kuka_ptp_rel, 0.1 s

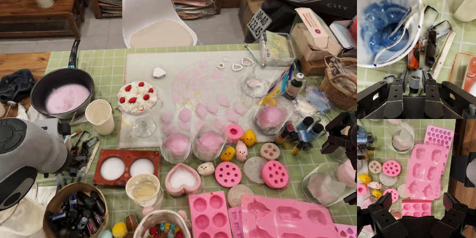R joints 1 -40 1 -154 0 112 45, 322 -296 299, -4 -1 -100, -100 -2 4, 85. L joints 10 20 -5 -145 44 177 -89, 489 294 30, 22 3 -97, 11 -99 0, 26. Camera 186 0 721, 54 -4 -84, -7 -100 0

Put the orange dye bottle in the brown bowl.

L: PTP_REL {A1 0.34, A2 0.23, A3 -0.42, A4 0.48, A5 -0.38, A6 -0.31, A7 0.40}
L: GRIP(25.8)
